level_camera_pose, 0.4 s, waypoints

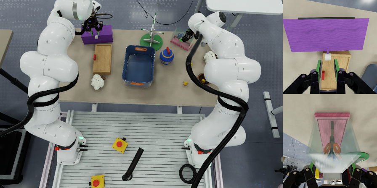R 318 1077 901, -42 86 28, -55 0 -83, 75. L -296 1017 872, 0 100 0, 99 0 11, 36. Camera 1149, 2 92 39, 100 -2 0
R580769475458586528445500417075 L426754468500600500599500511036

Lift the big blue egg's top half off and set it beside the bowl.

R583761472459587527449503414085 L426754468500600500599500511035
